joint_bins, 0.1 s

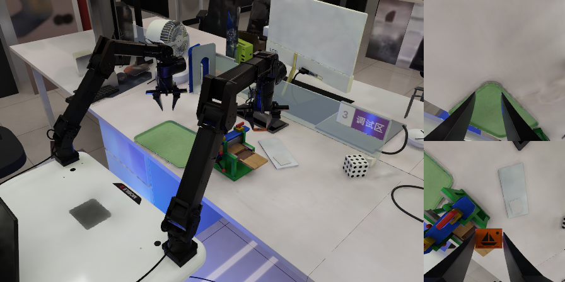R joints 8 122 124 -81 -5 -34, 442 -221 165, 13 12 -98, 68 -73 0, 43. L joints -6 130 115 -74 0 -55, 442 252 62, -1 -1 -100, 75 -66 0, 40. Camera -377 -765 754, 61 57 -55, 68 -73 0

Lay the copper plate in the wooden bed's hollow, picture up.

124 120 110 132 117 95 0 128 128 128 128 128 128 119
